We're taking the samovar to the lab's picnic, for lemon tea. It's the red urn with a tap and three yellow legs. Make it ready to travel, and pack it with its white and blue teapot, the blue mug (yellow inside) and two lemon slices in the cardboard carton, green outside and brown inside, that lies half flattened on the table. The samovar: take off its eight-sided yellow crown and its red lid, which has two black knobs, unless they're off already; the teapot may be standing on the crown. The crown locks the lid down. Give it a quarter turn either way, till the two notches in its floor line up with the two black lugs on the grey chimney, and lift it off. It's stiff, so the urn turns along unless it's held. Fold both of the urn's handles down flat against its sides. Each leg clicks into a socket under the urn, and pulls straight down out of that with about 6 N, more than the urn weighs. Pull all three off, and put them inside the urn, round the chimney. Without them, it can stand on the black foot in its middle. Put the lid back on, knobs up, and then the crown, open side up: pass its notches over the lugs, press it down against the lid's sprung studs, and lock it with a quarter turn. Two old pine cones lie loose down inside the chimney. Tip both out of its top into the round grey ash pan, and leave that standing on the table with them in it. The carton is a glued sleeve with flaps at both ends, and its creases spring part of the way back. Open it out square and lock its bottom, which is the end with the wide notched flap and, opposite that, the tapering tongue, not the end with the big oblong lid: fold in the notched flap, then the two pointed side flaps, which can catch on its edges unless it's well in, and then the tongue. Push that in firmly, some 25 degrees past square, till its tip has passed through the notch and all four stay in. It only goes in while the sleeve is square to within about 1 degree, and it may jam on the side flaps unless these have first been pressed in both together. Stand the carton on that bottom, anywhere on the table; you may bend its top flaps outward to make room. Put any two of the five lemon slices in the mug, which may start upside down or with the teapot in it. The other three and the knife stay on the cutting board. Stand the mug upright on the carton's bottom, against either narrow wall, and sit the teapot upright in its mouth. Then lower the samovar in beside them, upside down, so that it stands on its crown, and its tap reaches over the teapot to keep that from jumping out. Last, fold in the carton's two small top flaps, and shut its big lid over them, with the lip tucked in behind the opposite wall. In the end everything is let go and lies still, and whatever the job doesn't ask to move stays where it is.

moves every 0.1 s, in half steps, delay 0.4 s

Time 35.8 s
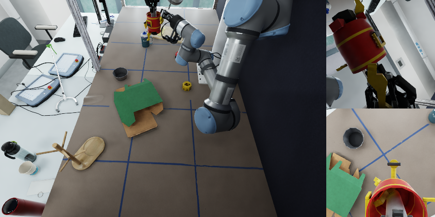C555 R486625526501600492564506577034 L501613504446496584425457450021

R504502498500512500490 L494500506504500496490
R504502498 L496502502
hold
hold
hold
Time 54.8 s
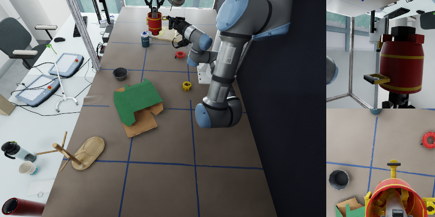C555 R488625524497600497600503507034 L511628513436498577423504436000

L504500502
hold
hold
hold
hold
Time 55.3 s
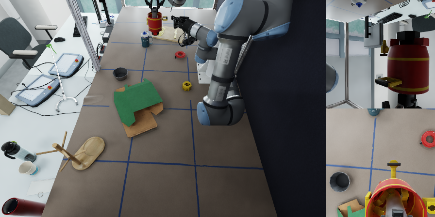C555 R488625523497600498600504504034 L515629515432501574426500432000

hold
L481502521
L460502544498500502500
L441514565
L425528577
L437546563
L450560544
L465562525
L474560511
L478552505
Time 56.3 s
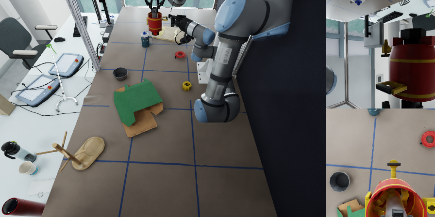C555 R488625523497600498600503504034 L510630521432501574426499432000

L480548501
L486534501
L490524498
L494516498
L494510498
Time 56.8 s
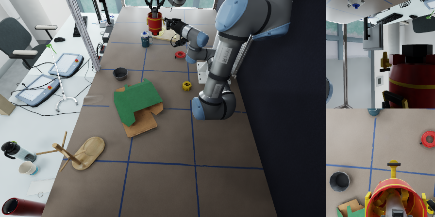C555 R489625523497600498600503504034 L505638526432501574426499432000

L496506498
L496506498
L496504498
L498504500
hold
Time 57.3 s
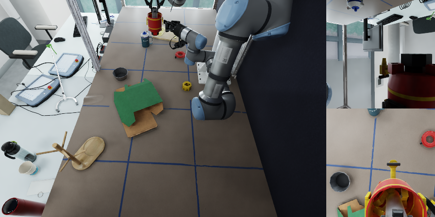C555 R488625523497600498600504504034 L504641526433501574426499433000

hold
hold
hold
hold
L519498479
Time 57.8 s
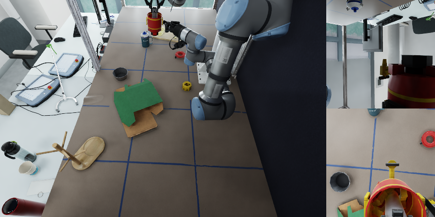C555 R488625523497600498600504504034 L503642526432501574426499432000

L538498458
L567502417507502486500
L591508384517506471500
R500516500500478500490 L577522381534512441500
R500532500502456500490 L555532388548518412500
R500564500504414500490 L528542405557518390500
R500592500506378500490 L509548418561518373500
R500612500506352500490 L497554426560514363500
R500626500506334500490 L491556430558512357500
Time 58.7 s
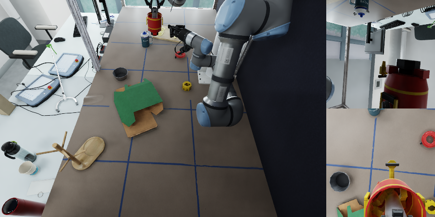C555 R488625523497600498600503506034 L512643514434504575426511434000

R502632500506326500490 L487558430554506352500
R502634500506322500490 L485560431550504348500
R502636500504320498490 L485564431544498344500
R502636500504320498490 L483564429538494342500
R500638502504320498490 L483564429531490341500
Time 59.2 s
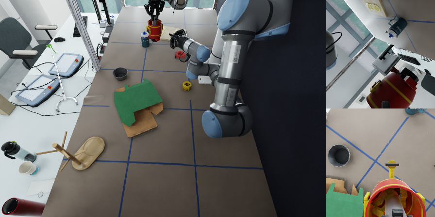C555 R488638523498600499577502563034 L514650501448517584448571453000

R500640502504318498490 L483564429525486339500
R500640502504318498490 L483562429519482339500
R500640500502318496490 L485562429513478339500
R500640500502318496490 L485560429505474340500
R500640500502316496490 L485560429499472342500
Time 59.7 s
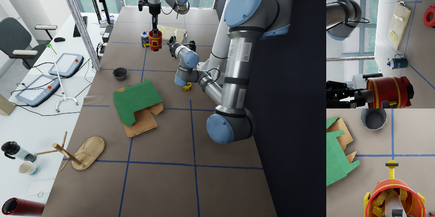C555 R489658523499600500496500600034 L511660492467531589516595473000

R500642502502316496490 L485554435494472356500
R500642502500314496490 L488548440491472370500
R500642502500314494490 L490538452490478400500
R502644502500312494490 L493528464491482424500
R502640500500326494490 L495518476494488452500
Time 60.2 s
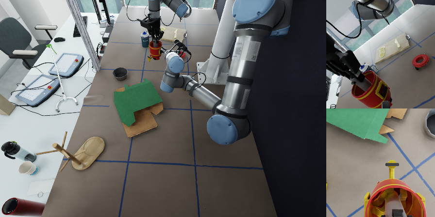C555 R489678523501600501417500556034 L509669482488543589584553485000

R502636500498342494490 L497510486497494470500
R500616500498382496490 L500504494497496484500
R500596502500422498490 L500502498498498492500
R500576502500456498490
R500564502500478500490
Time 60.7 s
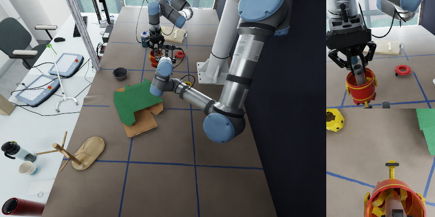C555 R489698523502600502405503469034 L507675475502549587600505495000

R500544500500490500490
R500530500
R500518500
R500510500
R500506500500500500521
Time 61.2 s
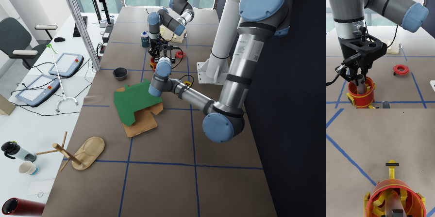C555 R489712524503600503425504433034 L507675474503550586600500496000

R500504500500500500521
R500502500500500500522
R500500500500500500521
R500500500500500500521
R500500502500500500509
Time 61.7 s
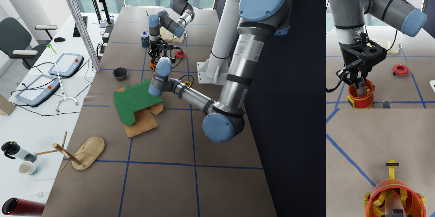C555 R489715524502600502426504432034 L507675475504550586600500496000

hold
hold
hold
hold
hold
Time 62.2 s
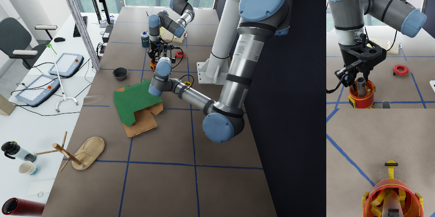C555 R489715524502600502426503432055 L507675475504550586600500496000

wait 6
L503498514510504506535
L505494530518506511535
L511488562535512523535
L516484587547516532535
L518480607558516542523
L521478617566516547507
R500472500 L521478613564512545500
R500444500 L520478603560510542500
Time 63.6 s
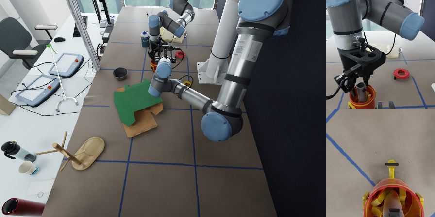C555 R489715524502600502426503432055 L507675478503544589600504494021

R510394510500508500500 L515482581547506532500
R519352517500516500500 L513486562535504525500
R550366554500544502500 L508490540523502517500
R578392587500568502500 L505494524514502509500
R603434616500588504500 L503496514508500506500
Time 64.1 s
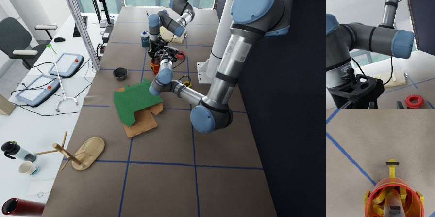C555 R489713524503600503426504433055 L510672494504516599595529492035

R618468635500602502500 L502498508
R626488645500610502500 L502498504
R632502647500612502500
R632506649502614502500
R632508651502614502500
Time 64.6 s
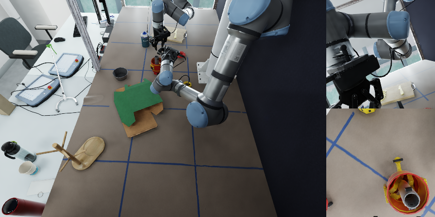C555 R497695533502600502412503453055 L511671500504504600592538495035

R632510651502614502500
R632510651500614502500
R634510651500614502500
R632510649500614502500
R626536641500612502495
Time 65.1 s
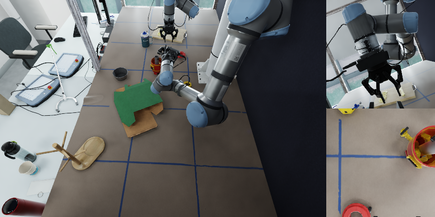C555 R516695555502600501400502509055 L511671500504503600592538495035

R620564635500610502495
R590614602500590502495
R565654573498572502490
R538666542498548502500
R519670523500534500500
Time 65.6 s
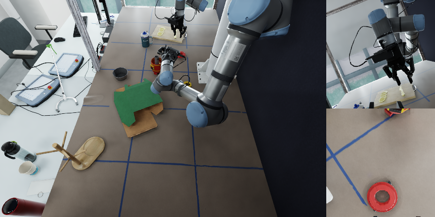C555 R535698578502600501423501564055 L511671500504503600592538495035

R510640512500520500500
R504610506500514500504
R502572502500508500505
R502544500500504500505
R502524500500502500505
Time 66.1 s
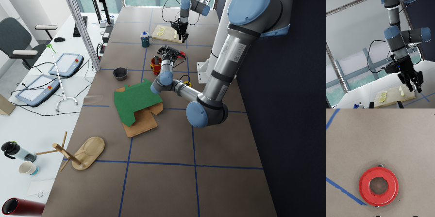C555 R544719588501600500450501587046 L511671500504503600592538495035

R502512500
R502506500
R502504498
hold
hold
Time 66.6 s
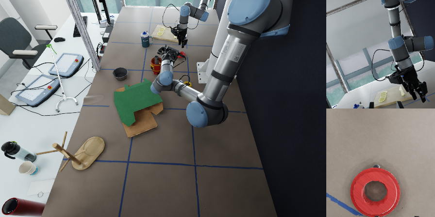C555 R544730589501600500454501589051 L511671500504503600592538495035

hold
hold
hold
R490512494
R480526489500498502500
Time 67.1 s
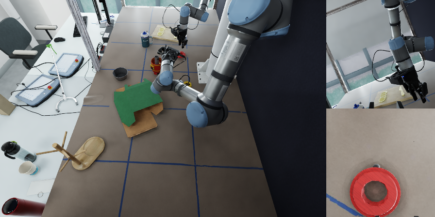C555 R544731589501600500454501589050 L511671500504503600592538495035

R469548483500496504500
R461566480500496506500
R465570483
R473568487
R484560493
R492554496
R496538498
R498526500
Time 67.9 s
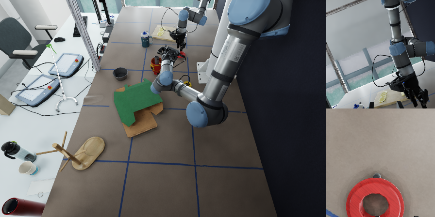C555 R541738586499600500453500588050 L511671500504503600592538495035

R500514500
R500506500
hold
hold
hold
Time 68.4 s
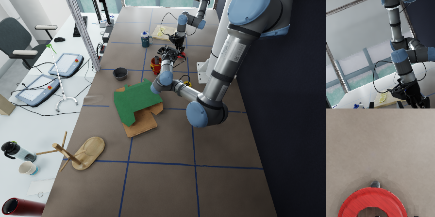C555 R539745586499600500452499588050 L511670500504503600592538495035

R500500502500500500460
R500500502500500500460
R500500502500500500460
hold
R500500502500500500460
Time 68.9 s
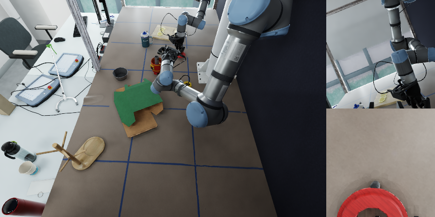C555 R539745585499600500452499588050 L511671500504503600592538495035

R500500500500500500472
R500500500500500500473
R500500500500500500473
hold
hold
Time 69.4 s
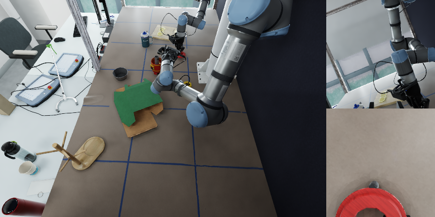C555 R539745586498600500452499588028 L511671500504503600592538495035

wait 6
R500470500
R500442500
R500384500
R498336500
R498298498
R498276498498498500490
R489266484486492501490
R483262471476484501490
